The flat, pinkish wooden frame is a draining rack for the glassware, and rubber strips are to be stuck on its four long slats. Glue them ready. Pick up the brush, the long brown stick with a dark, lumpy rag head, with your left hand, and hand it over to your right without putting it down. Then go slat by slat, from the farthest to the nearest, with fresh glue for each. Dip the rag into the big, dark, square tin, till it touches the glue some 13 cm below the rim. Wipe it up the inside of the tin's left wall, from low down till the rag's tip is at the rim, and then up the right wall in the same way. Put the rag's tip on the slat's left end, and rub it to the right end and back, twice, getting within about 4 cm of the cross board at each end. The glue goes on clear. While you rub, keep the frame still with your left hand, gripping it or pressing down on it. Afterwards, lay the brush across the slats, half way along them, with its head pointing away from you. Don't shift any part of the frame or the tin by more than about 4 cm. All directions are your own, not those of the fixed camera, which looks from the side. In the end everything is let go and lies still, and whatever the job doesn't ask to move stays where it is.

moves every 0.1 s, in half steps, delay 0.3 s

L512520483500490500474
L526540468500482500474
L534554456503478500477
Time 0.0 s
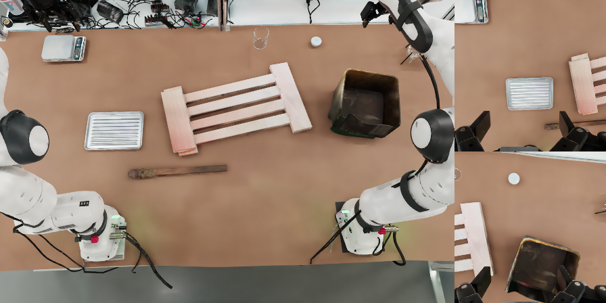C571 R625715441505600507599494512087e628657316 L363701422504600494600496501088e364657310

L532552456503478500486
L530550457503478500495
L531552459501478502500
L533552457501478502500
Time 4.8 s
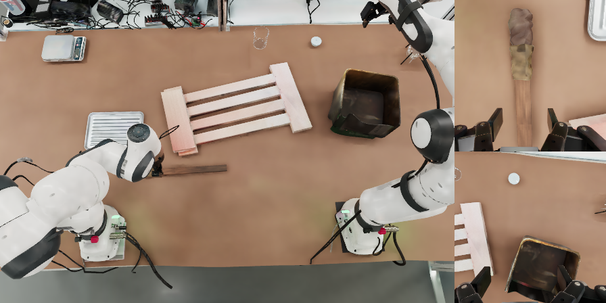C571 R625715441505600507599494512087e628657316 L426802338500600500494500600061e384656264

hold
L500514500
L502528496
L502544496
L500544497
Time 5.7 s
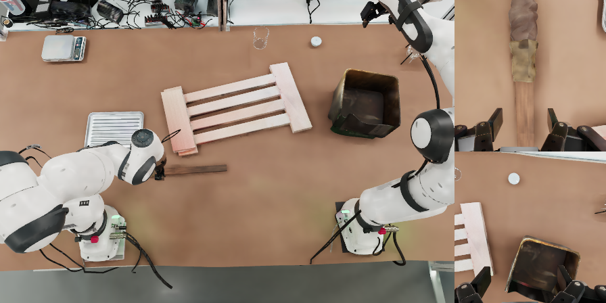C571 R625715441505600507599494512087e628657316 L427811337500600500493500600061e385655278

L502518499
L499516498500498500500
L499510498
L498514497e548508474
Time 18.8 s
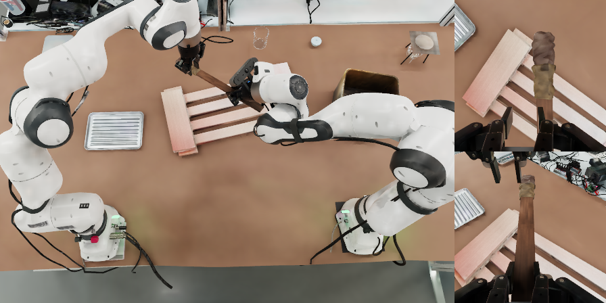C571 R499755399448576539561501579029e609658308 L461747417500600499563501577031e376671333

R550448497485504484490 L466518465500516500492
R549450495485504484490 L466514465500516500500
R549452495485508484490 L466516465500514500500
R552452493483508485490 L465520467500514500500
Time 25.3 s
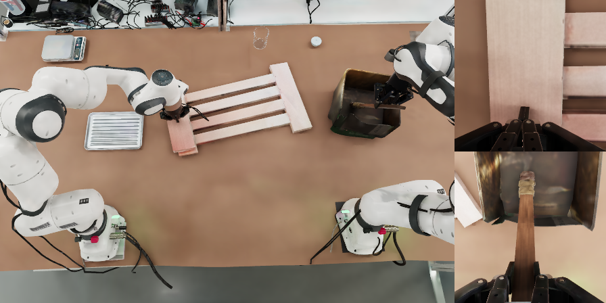C571 R635751379489597478598507481029e639654277 L438810394500600501596500527000e367672334

L500518500
L500518500
L500518500
L500518500
R492494503501500504490 L500518500
R486490505500498510490 L500518500
R476486508501498517490 L500518500
R469486509501496522490 L500518500
R473494508501498514490 L500518500
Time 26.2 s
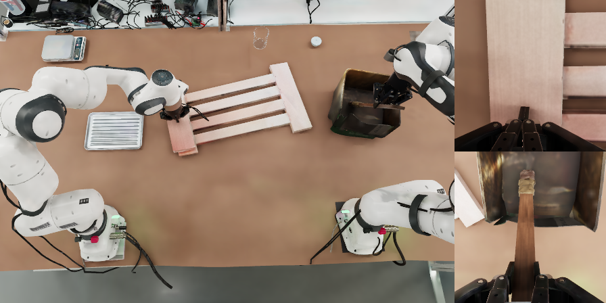C571 R633751380487597479598509481029e639654278 L438810394500600501596500527000e367672334

R481502505 L500518500
R488476501 L500518500
R491446502 L500518500
R494410499 L500518500
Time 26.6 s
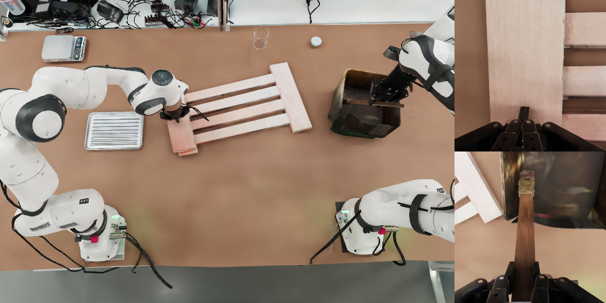C571 R628749381476595479596520483029e640654279 L438810394500600501596500527000e367672334

R495400496 L500518500
R493402498 L500518500
R493406498 L500518500
R490418497 L500518500
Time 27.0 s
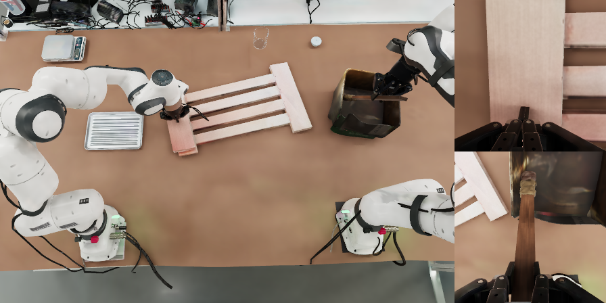C571 R627740382477595479596520483029e640654278 L438810394500600501596500527000e367672334

R489428498 L500518500
R492462499 L500518500
R497488500 L500518500
L500518500
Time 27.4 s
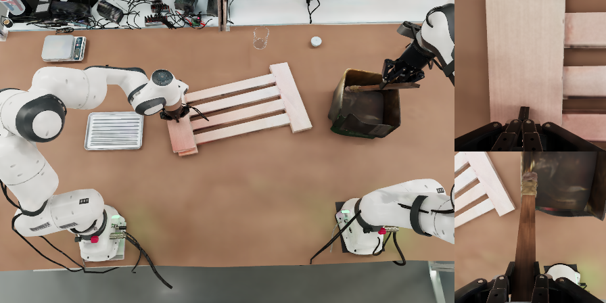C571 R626720382476595480596520483029e640654277 L438810394500600501596500527000e367672334

L500518500
R502496499 L500518500
L500518500
L500518500
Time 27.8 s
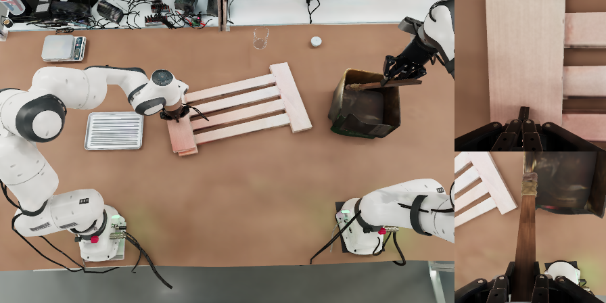C571 R625717382477595479596520483029e639654278 L438810394500600501596500527000e367672334

L500518500
L500518500
L500518500
L500518500
L500518500
L500518500
R516516498501500492490 L500518500
R532534496502500483490 L500518500
R541554494500500477490 L500518500
R540562492499500476490 L500518500
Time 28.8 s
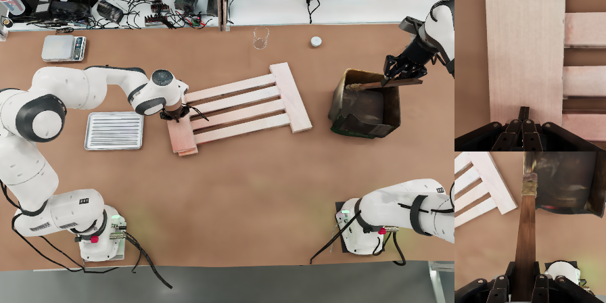C571 R625717382477595479597519483029e639654278 L438810394500600501596500527000e367672334

R541562494497500477490 L500518500
R538564497499500478490 L500518500
R538564497497500480490 L500518500
R536566498499500478490 L500518500
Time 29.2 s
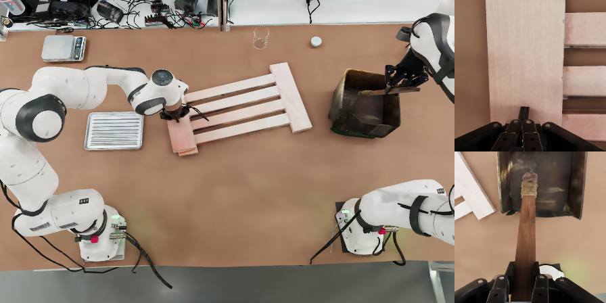C571 R633727380493597478598504483029e639654276 L438810394500600501596500527000e367672334

R536566498497500480490 L500518500
R540564497498500481490 L500518500
R530546497497500487490 L500518500
R523526500500498493490 L500518500
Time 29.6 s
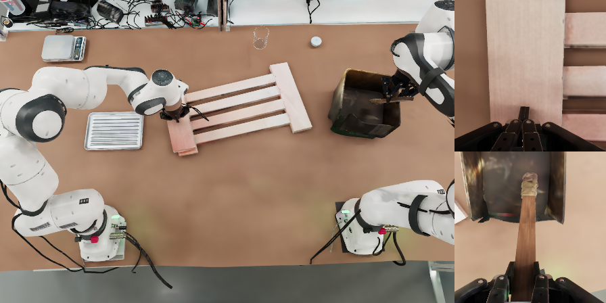C571 R641740379507597476598488482029e637654277 L438810394500600501596500527000e367672334

R522510499501498494490 L500518500
R523486500 L500518500
R519464498 L500518500
R518426497 L500518500
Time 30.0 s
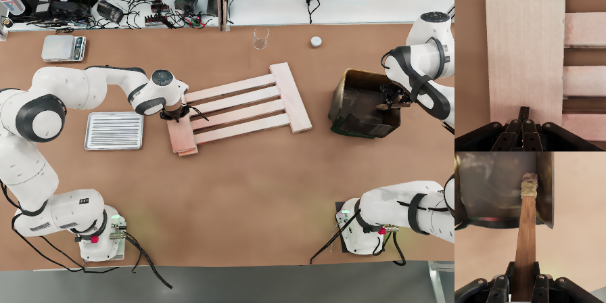C571 R647748378515595474596480483029e636654279 L438810394500600501596500527000e367672334

R516408495 L500518500
R516404498 L500518500
R516410498 L500518500
R516422498 L500518500
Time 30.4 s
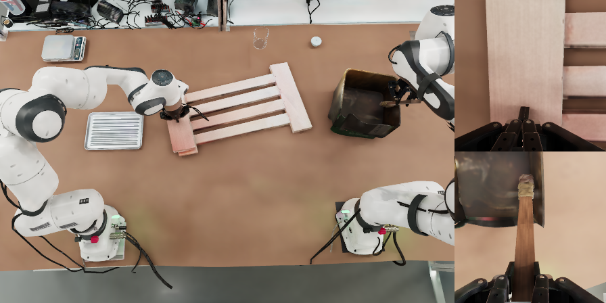C571 R650738378516596475596479483029e637654277 L438810394500600501596500527000e367672334

R513430497 L500518500
R499432498501494512490 L500518500
R480428500505488524490 L500518500
R456454501506482521490 L500518500
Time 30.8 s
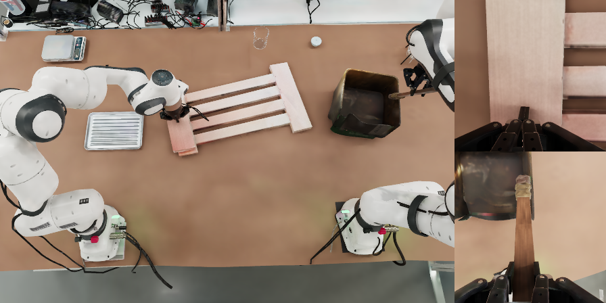C571 R652722377516596476596479483029e637654275 L438810394500600501596500527000e367672334

R437484500504478512490 L500518500
R424510505505476506490 L500518500
R431510512505478506490 L500518500
R436508508505480506490 L500518500
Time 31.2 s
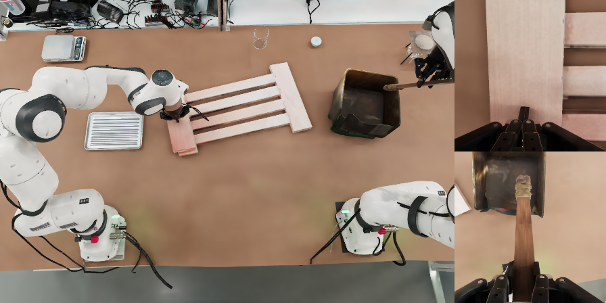C571 R647709376507598480599492492029e637655274 L438810394500600501596500527000e367672334

R427514510505478506490 L500518500
R427518513506480505490 L500518500
R432518509505482504490 L500518500
R432518509504482505490 L500518500
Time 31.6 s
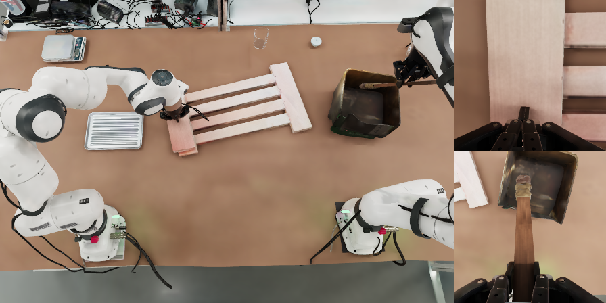C571 R632710378506598483600496508029e638655272 L438810394500600501596500527000e367672334

R431522512504482505490 L500518500
R433524514504482505490 L500518500
R433524514504482502490 L500518500
R431524512504484502490 L500518500
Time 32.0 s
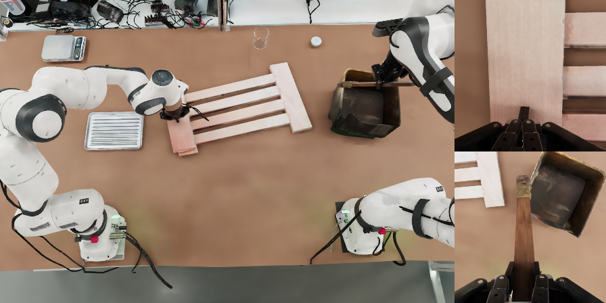C571 R617713380505599487598498522029e638655273 L438810394500600501596500527000e367672334

R431524512502486503490 L500518500
R431526512502486503490 L500518500
R433526514504484502490 L500518500
R431526512504484502490 L500518500
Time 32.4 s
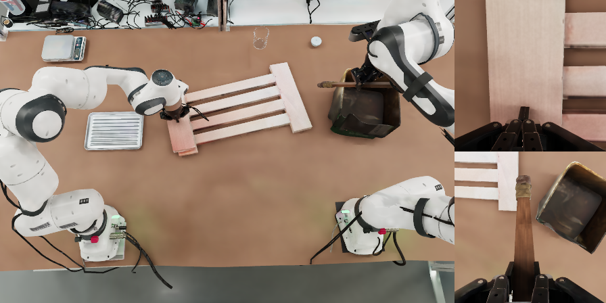C571 R605717382505599490595499532029e637654274 L438810394500600501596500527000e367672334

R433526511502486503490 L500518500
R433526514502486503490 L500518500
R432528517504486502490 L500518500
R431526515504486502490 L500518500
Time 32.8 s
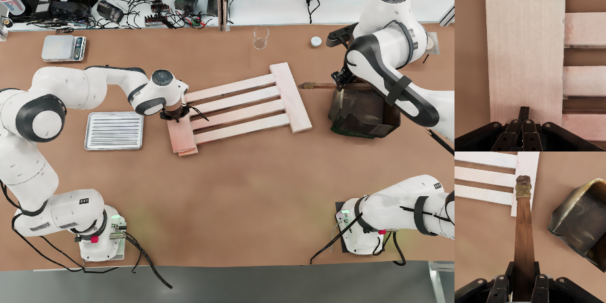C571 R590723383504600493590499544029e635654279 L438810394500600501596500527000e367672334

R433526514502486503490 L500518500
R431524515502486503490 L500518500
R432526517502486503490 L500518500
R431526518501486502490 L500518500
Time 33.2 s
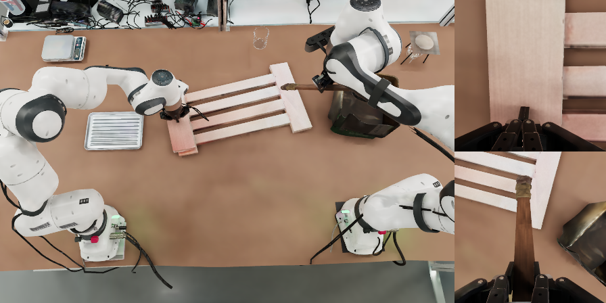C571 R576728386503600496585499552029e632653284 L438810394500600501596500527000e367672334

R433526518501486502490 L500518500
R432524519502486503490 L500518500
R432526517502486503490 L500518500
R432526517502486503490 L500518500
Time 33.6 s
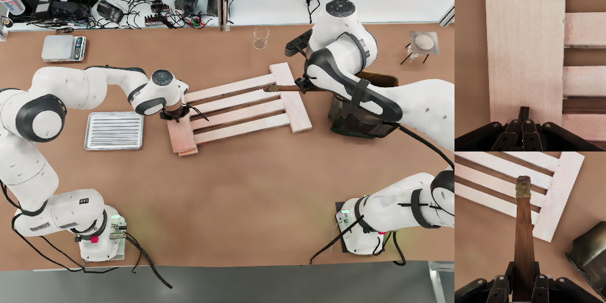C571 R562734388502600497579500561029e627653291 L438810394500600501596500527000e367672334

R432526519502486503490 L500518500
R431524522504486502490 L500518500
R434524523504488502490 L500518500
R433524521501488502490 L500518500
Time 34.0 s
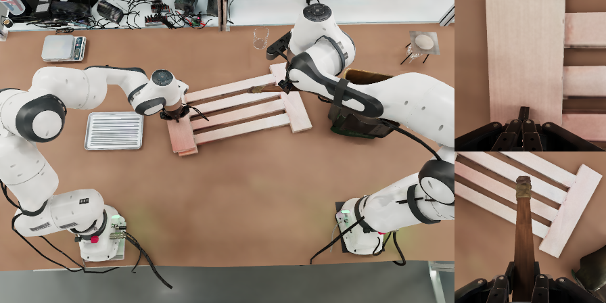C571 R548739391500600499573500569029e622654298 L438810394500600501596500527000e367672334

R434526523501486502490 L500518500
R433526524502486503490 L500518500
R433524524504486502490 L500518500
R434524523502486503490 L500518500
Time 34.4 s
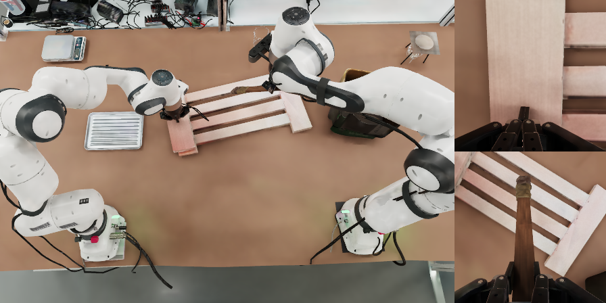C571 R535744395499600501566500575029e616656306 L438810394500600501596500527000e367672334

R433524524501488502490 L500518500
R433526524501488502490 L500518500
R434526525503486500490 L500518500
R433526524502486503490 L500518500
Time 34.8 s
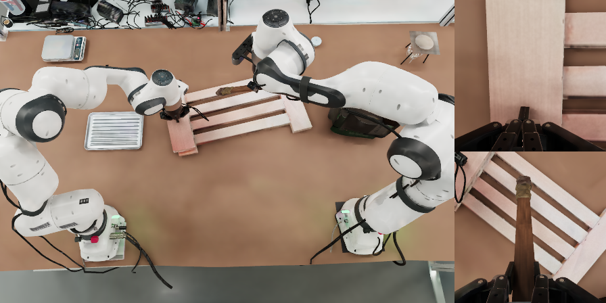C571 R521749399497600502558500581029e608660314 L438810394500600501596500527000e367672334

R435528524502488503490 L500518500
R447538520501488502490 L500518500
R458542514501490502490 L500518500
R468540511501492502490 L500518500
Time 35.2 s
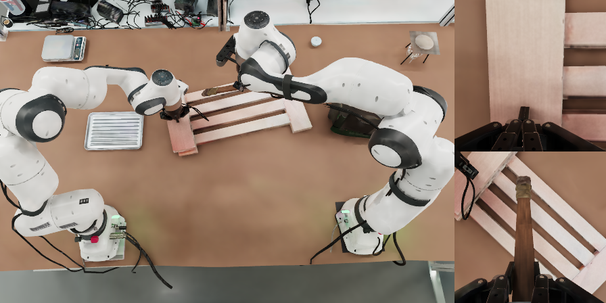C571 R508754403495600503551500586029e601666323 L438810394500600501596500527000e367672334

R476528511501494502490 L500518500
R479522506 L500518500
R486516505502496499490 L500518500
R491516504 L500518500
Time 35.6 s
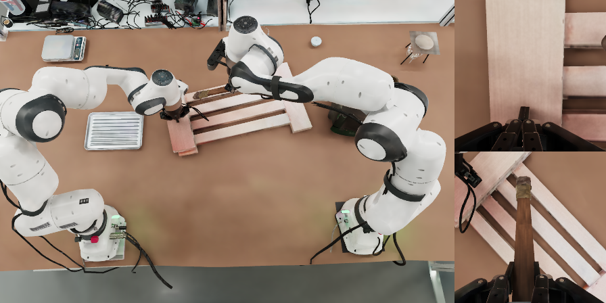C571 R500762406493600503545501589029e596671328 L438810394500600501596500527000e367672334

R492514503 L500518500
R492516503501498502490 L500518500
R492518503 L500518500
R493518500 L500518500
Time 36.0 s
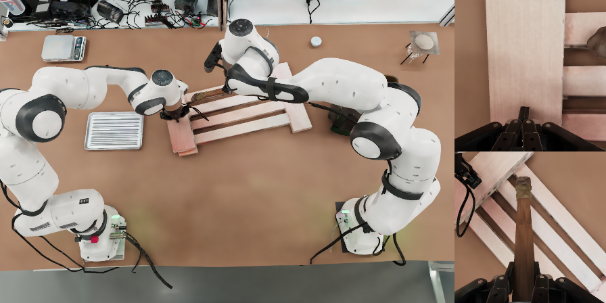C571 R498765406494600503543500590029e594673329 L438810394500600501596500527000e367672334

R493520500500498500490 L500518500
R496516501 L500518500
R497508502 L500518500
R498502501 L500518500
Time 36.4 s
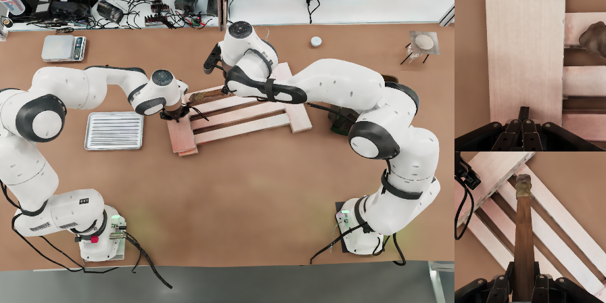C571 R497767406493600503543500590029e593674330 L438810394500600501596500527000e367672334

L500518500
L500518500
L500518500
L500518500
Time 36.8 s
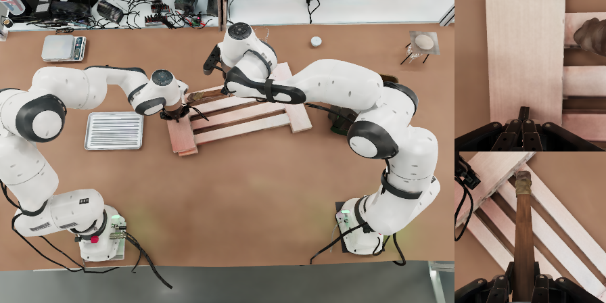C571 R497769406493600503542500591029e593674330 L438810394500600501596500527000e367672334

L500518500
L500518500
L500518500
L500518500
L500518500
L500518500
L500518500
R512500499499504498490 L500518500
R525496496499508496490 L500518500
R552496488498516497490 L500518500
R568494483499522498490 L500518500
R571498484500522500490 L500518500
R567500486500522500490 L500518500
R566502485500522500490 L500518500
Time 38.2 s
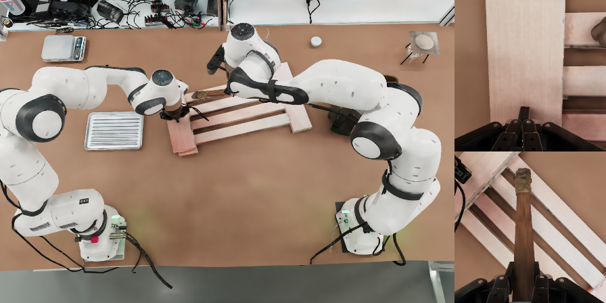C571 R503769406495600503549500587029e595672329 L438810394500600501596500527000e367672334

R566500487501520502490 L500518500
R567498486501522502490 L500518500
R567500486498526501490 L500518500
R566500490498524501490 L500518500
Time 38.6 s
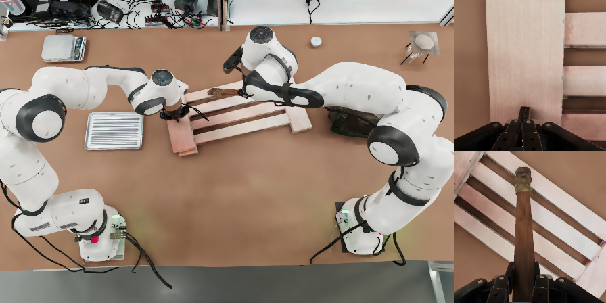C571 R517769403496600504563499578029e603665322 L438810394500600501596500527000e367672334

R564500492501524502490 L500518500
R567500489500526500490 L500518500
R564500492500524500490 L500518500
R564498499500524500490 L500518500
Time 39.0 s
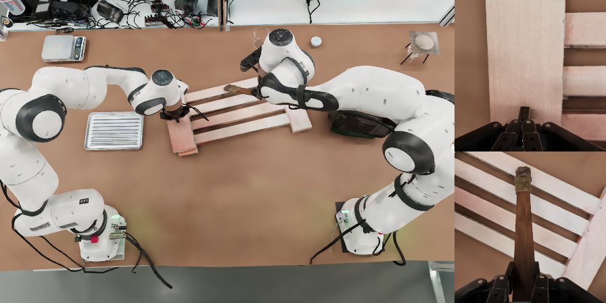C571 R529769402497600504574500567029e609660317 L438810394500600501596500527000e367672334

R564500499501528502490 L500518500
R558500496500524500490 L500518500
R560498500500524500490 L500518500
R561500504500528500490 L500518500
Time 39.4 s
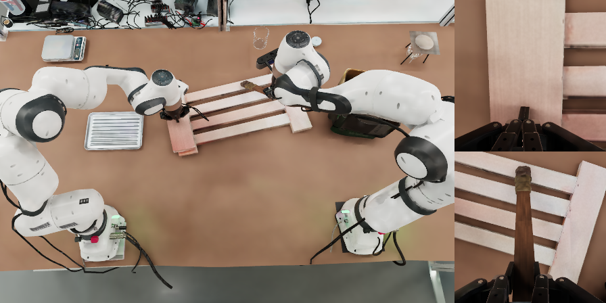C571 R542769401498600505585500553029e614657311 L438810394500600501596500527000e367672334

R556500505500522500490 L500518500
R540500500501516502490 L500518500
R524500499500514500490 L500518500
R495502494500498500490 L500518500
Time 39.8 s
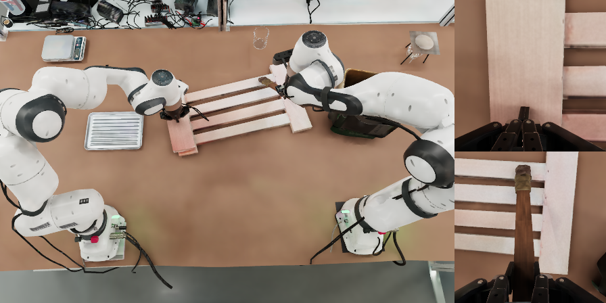C571 R557770402499600505594500533029e618655307 L438810394500600501596500527000e367672334

R463500491500480500490 L500518500
R429500486500472500490 L500518500
R426502491498470501490 L500518500
R445500497498476501490 L500518500
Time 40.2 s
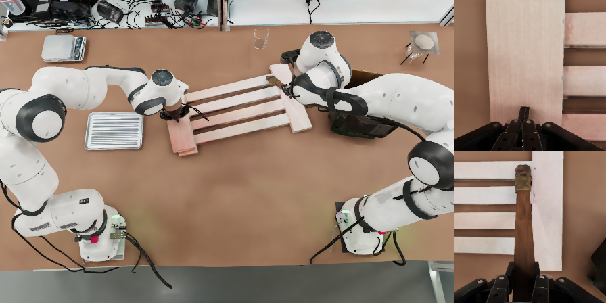C571 R560770402499600506595500531029e620655306 L438810394500600501596500527000e367672334

R442498496498478501490 L500518500
R436498498499474498490 L500518500
R433500498499474498490 L500518500
R437502503499476498490 L500518500
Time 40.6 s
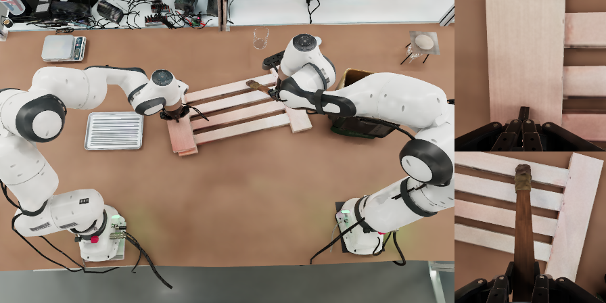C571 R546770400497600505587500550029e615657310 L438810394500600501596500527000e367672334

R438498507500474500490 L500518500
R431498505499474498490 L500518500
R430500508499476498490 L500518500
R433498511499476498490 L500518500
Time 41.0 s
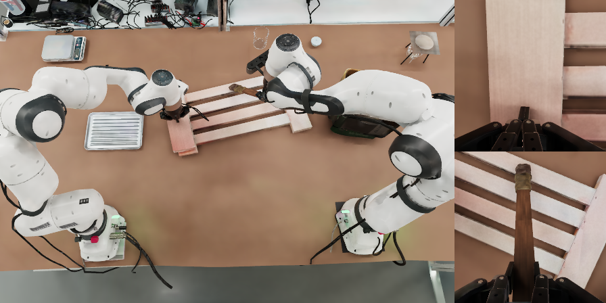C571 R533771400496600505576500565029e610659315 L438810394500600501596500527000e367672334

R428496512498474501490 L500518500
R458498507497486500490 L500518500
R460500510499488498490 L500518500
R457498510500484500490 L500518500
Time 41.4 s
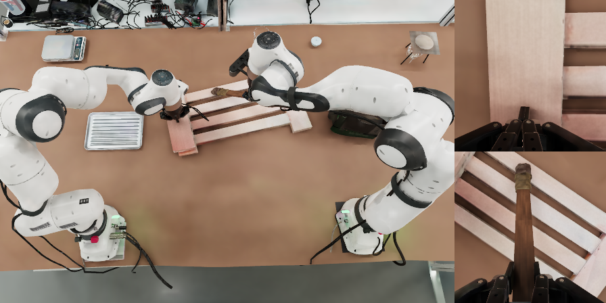C571 R518771402496600504562500579029e604664321 L438810394500600501596500527000e367672334

R440498508500482500490 L500518500
R456500508499486498490 L500518500
R476496508499492498490 L500518500
R480496503497494500490 L500518500
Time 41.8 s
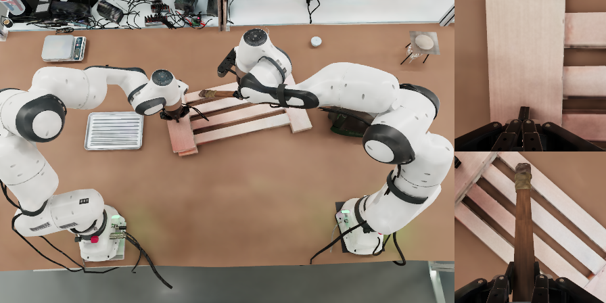C571 R508771403495600503552500585029e599668326 L438810394500600501596500527000e367672334

R481498502500492500490 L500518500
R480500503500494500490 L500518500
R482498503500496500490 L500518500
R485498504499496498490 L500518500
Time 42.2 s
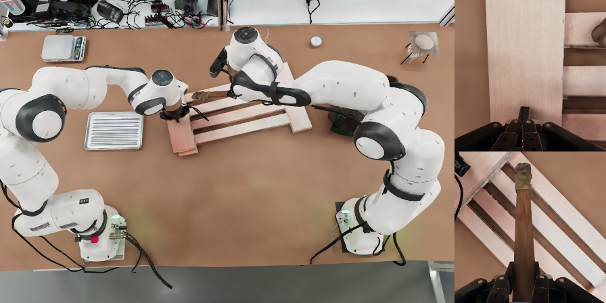C571 R503771405495600503546500589029e596672329 L438810394500600501596500527000e367672334

R485498504499494498490 L500518500
R484498502 L500518500
R488498501500496500490 L500518500
R494498499 L500518500
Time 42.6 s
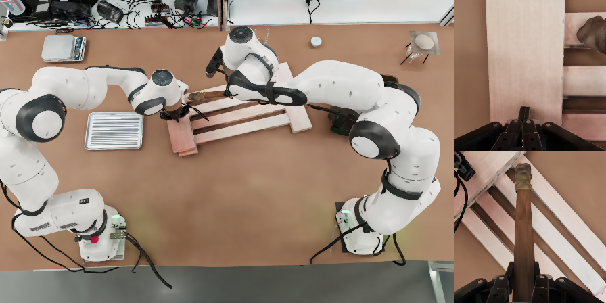C571 R499771405495600503543500590029e594674330 L438810394500600501596500527000e367672334

L500518500
L500518500
L500518500
L500518500
